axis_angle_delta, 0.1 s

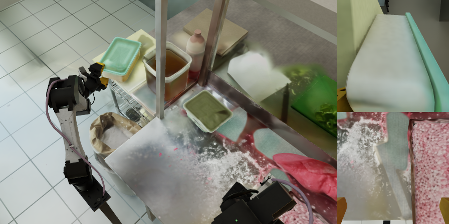R 277 -274 317, 51 0 -86, 0 -100 0, 94. L 379 593 79, 97 26 0, 0 1 100, 75. Camera -11 -244 1056, 38 39 -84, 72 -70 0

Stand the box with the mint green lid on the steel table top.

right position: 0.0 0.0 0.0
left position: -0.1 -0.2 4.3; rotation: 0.91 -0.41 0.04 2.1; gripper: 3.5
